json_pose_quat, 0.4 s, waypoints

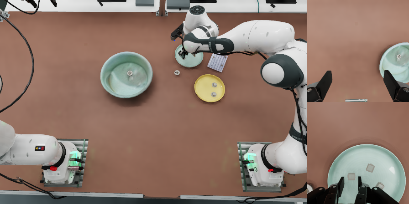R 613 -149 41, -1 1 -100, 75 -66 -1, 33. L 612 523 417, 3 -5 -100, 1 -100 5, 89. Camera -55 37 1038, 33 1 -94, 1 -100 -1
{"right": {"position": [0.613, -0.149, 0.041], "rotation": [0.004, -0.912, -0.410, 0.002], "gripper": 0.033}, "left": {"position": [0.612, 0.523, 0.417], "rotation": [0.024, 1.000, 0.004, 0.013], "gripper": 0.089}}

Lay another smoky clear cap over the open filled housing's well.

{"right": {"position": [0.611, -0.147, 0.029], "rotation": [0.002, -0.894, -0.448, 0.003]}}
